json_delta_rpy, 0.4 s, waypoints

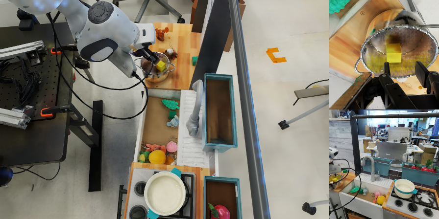R 637 125 92, 36 26 -89, -65 76 -4, 40. Camera 647 -460 779, 3 45 -89, 100 -8 -1

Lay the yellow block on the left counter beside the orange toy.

{"arm": {"position": {"x": 29.7, "y": 17.1, "z": -65.5}, "rotation": {"roll": -1.0, "pitch": 0.0, "yaw": -0.8}}}
